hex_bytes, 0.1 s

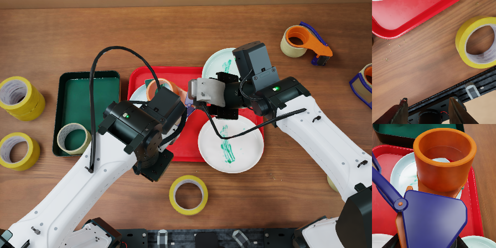R 26 697 303, -69 69 21, 2 -28 96, 37. L -96 691 144, -5 100 -2, 85 3 -53, 35. Camera 890, -1 94 33, 100 2 0

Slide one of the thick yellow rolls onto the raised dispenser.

800800800800800800FFF80C87D8A07FC8097F09CB
